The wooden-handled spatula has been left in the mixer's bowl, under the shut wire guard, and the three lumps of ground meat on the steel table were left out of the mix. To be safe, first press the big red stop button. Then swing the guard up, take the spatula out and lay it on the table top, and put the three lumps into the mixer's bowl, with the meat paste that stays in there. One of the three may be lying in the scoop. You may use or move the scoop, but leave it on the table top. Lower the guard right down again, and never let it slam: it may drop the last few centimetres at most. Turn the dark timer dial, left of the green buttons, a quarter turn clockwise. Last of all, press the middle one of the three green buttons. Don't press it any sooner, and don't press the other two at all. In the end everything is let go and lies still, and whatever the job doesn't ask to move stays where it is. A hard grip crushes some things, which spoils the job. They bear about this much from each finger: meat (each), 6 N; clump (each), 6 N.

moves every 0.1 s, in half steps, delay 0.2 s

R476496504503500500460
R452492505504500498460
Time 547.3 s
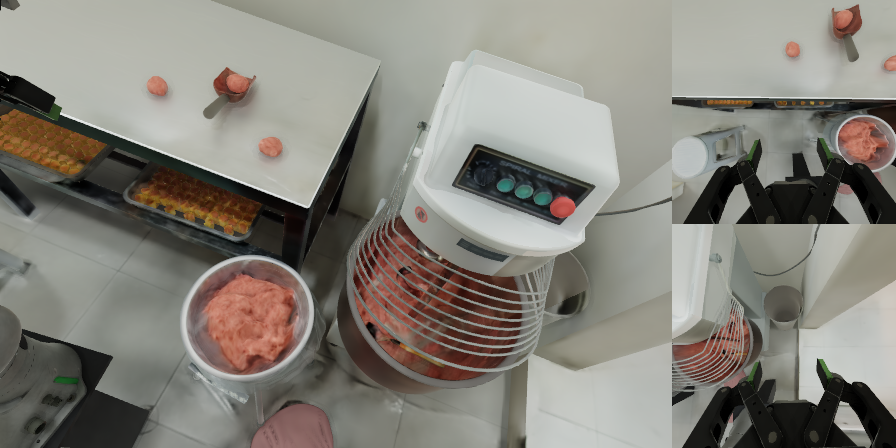C557 R694618293513588545596500471087e607564172 L397617371511588546596502473088e376574222

R407486512508502496460
R370478517513504497460
R334474519518504497460
R316472519521504497460
R309478521521506497465
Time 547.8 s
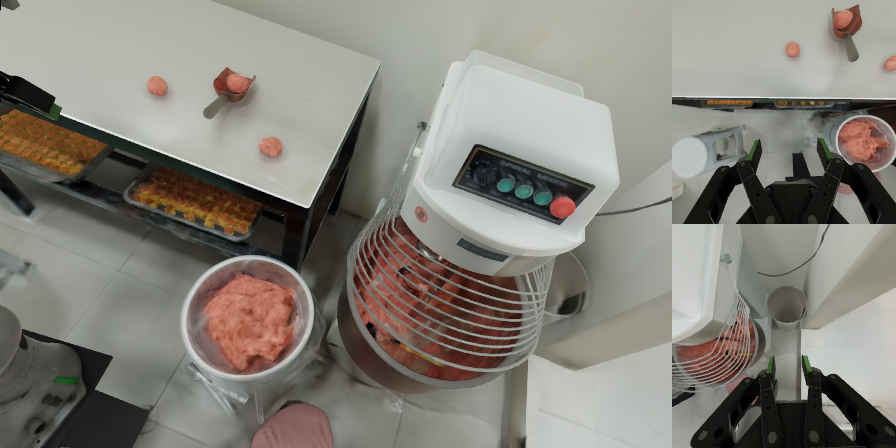C557 R681616297515587546596499471035e603568168 L397617371511588546596502473088e376574222

R308482526521506497481
R313488535521506497493
R317490543521506497500
R326494557523506498500
R332496566523506498500
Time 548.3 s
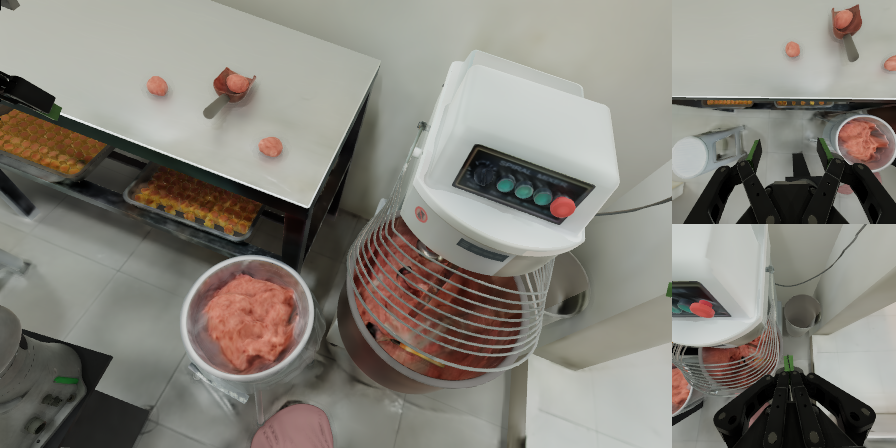C557 R646612305520582554595498468000e596580159 L397617371511588546596502473088e376574222

R357502576521506499500
R378506586520506498500
R422514601516504500500
R456522614512504502500
R489522608506502505500
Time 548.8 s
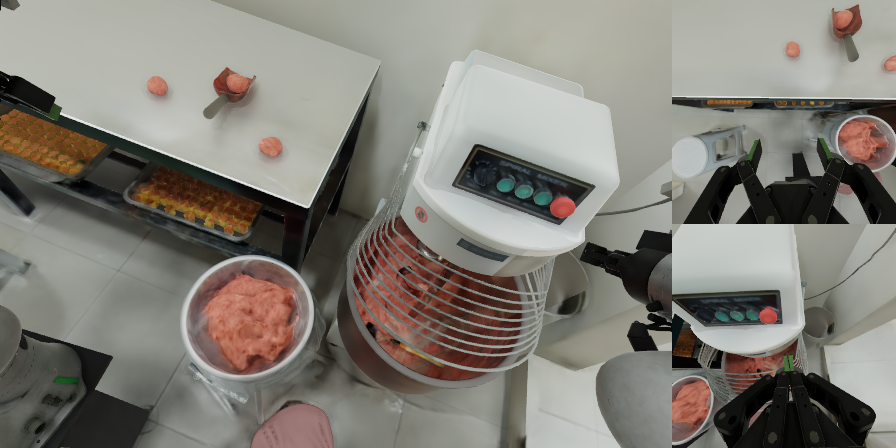C557 R619612318526572564594497465000e595579160 L397617371511588546596502473088e376574222

R510516599503504505500
R516506581501504506500
R513500563
R509494552
R508492543
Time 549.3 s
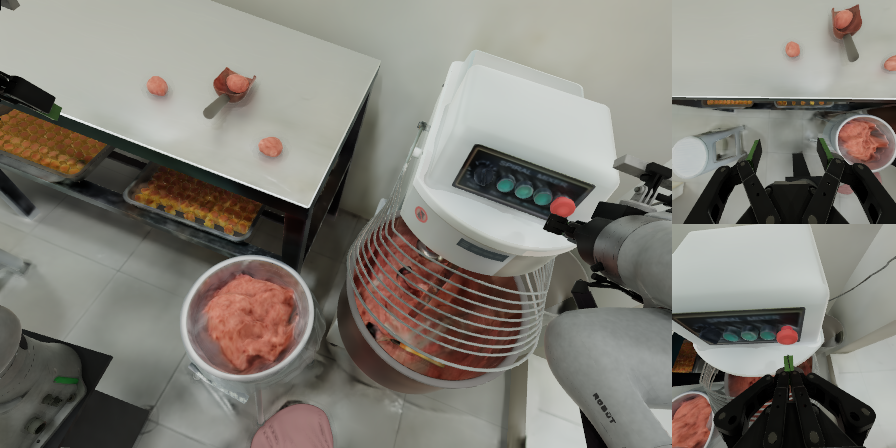C557 R619617334525571565593499465000e593567174 L397617371511588546596502473088e376574222

R509492539
R512494539
R514494540
R516494544
R515494541
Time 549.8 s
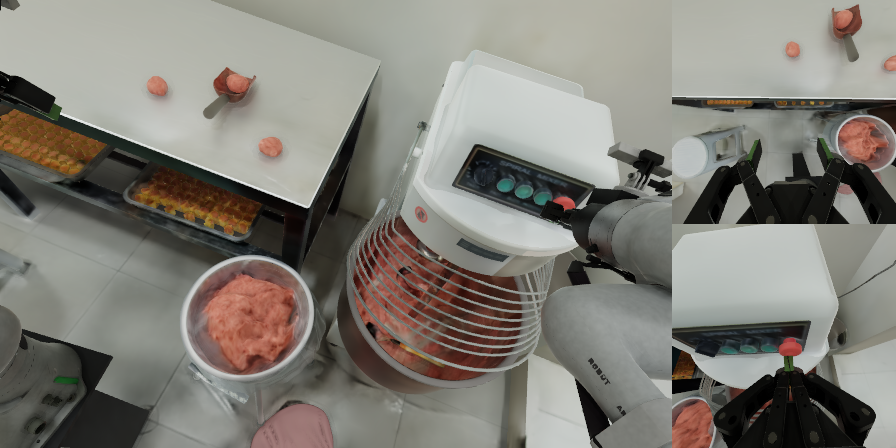C557 R620617338525572565593500464000e593562180 L397617371511588546596502473088e376574222

R514494537
R510492529
R509490523
R509490523
R509490523
R509490523
R509490523
R509490523
R509490523
R509490523
R509490523
R509490523
R509490523
R509490523
R509490523
R509490523
R501484498504500501519 L520502514496500502465
R493478474505500504519 L538504529492500501465
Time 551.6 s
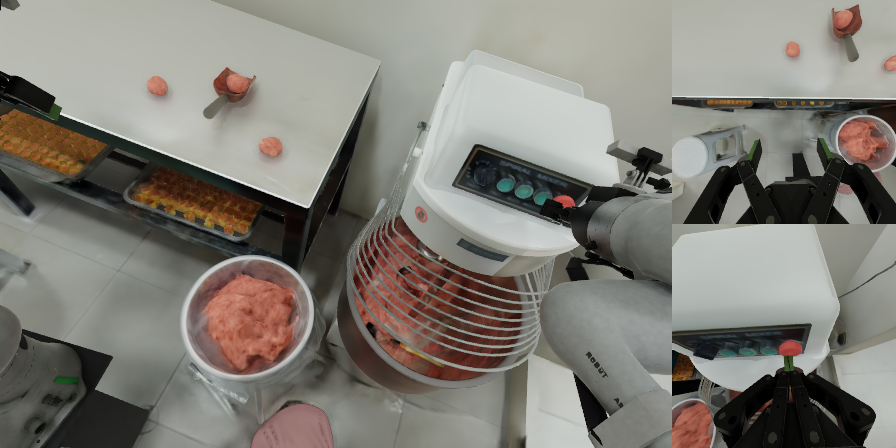C557 R620618339525572565593500464000e593562180 L397617371511588546596502473088e376573223

R488462430502496520519 L573508553485498503466
R492446387499496538506 L604506578479498503482
R506436367497490560500 L632508598472496503500
R504438360497484576500 L645512614468496505500
R506448373500478585500 L651518622465496505500
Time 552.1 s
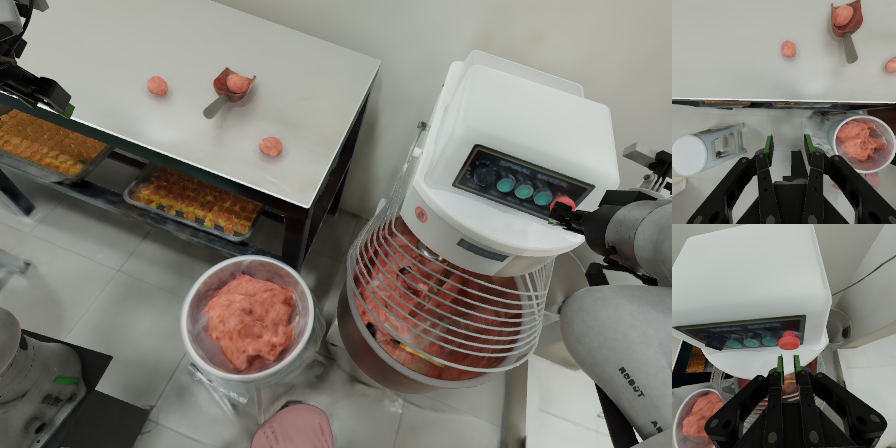C557 R619613330514577563593513464020e600566172 L407619376508591540596503473052e379564234

R509458391502476589500 L653520623463496504500
R517470410504474589500 L652524620462496502500
R521476424506474588500 L652522615462496502500
R529480433511472587500 L647522608465496502500
R534480437517470586500 L642522604466496503500
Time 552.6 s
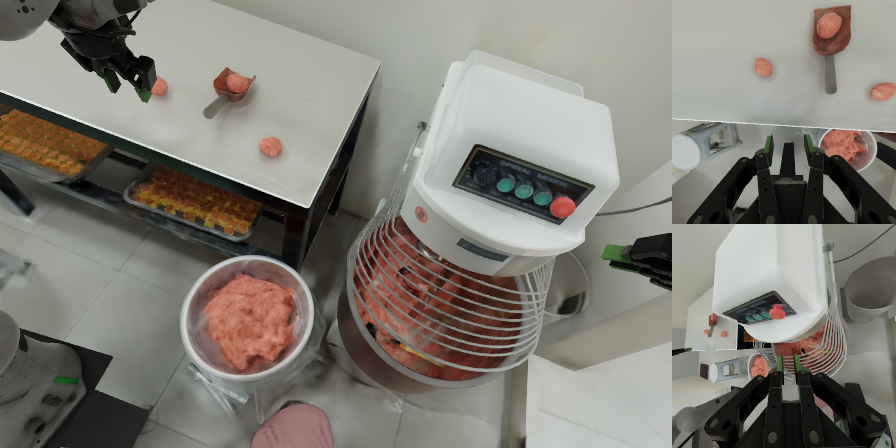C557 R626606310464571560575560474020e617578157 L432624396503598522597503475052e388549269

R543488442526470578500 L626520593470496501500
R550496445534470572500 L611518586473496504500
R555514452541474560500 L582512570481496505500
R558526457546476554500e588544494 L562506556485496506500
R562546466547478544500e597542505 L536498538492498506500
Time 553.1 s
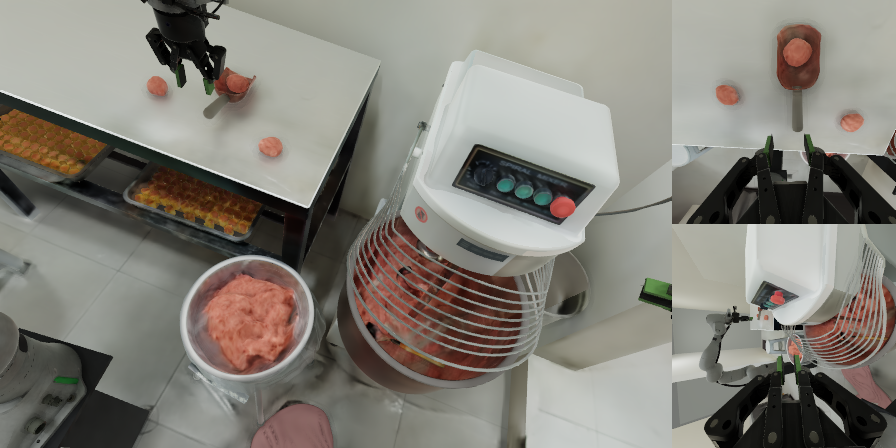C557 R637610299427536558541591494020e632585154 L455630411503600504597498476052e397549300

R567562472546478538500 L518490522495498506500
R572592484538478529500 L505486512498498506500
R576618493531478523500 L501484506
R571640504518474520500 L499486504
R567650513506472518500 L499490502
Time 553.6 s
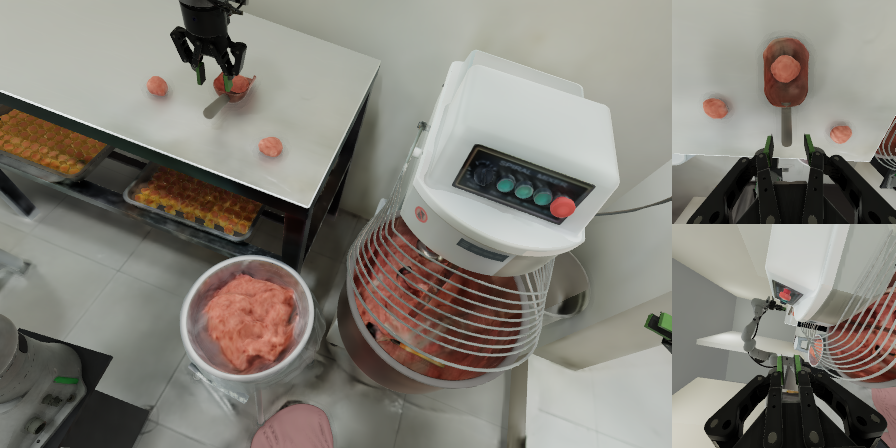C557 R650625293416499554515596525020e652594156 L459631415502600499597497477052e401552311

R556658523492468516500 L500492503
R548660529480466515500 L503498503
R535658536470464514500
R525658542463462516500 L502502501
R506644546460464517500 L499502502
